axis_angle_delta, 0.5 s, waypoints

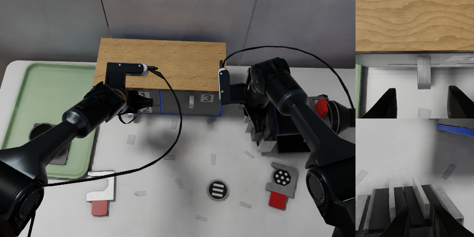R 420 -179 139, 16 -1 -99, 99 6 15, 18. L 433 148 145, 49 0 -87, -1 -100 0, 40. Camera -17 -7 956, 44 1 -90, 3 -100 0

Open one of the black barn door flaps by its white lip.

right position: 0.6 0.2 -0.4; rotation: 0.32 -0.90 0.29 1.1; gripper: 1.9
left position: 0.0 0.0 0.0; gripper: 4.0
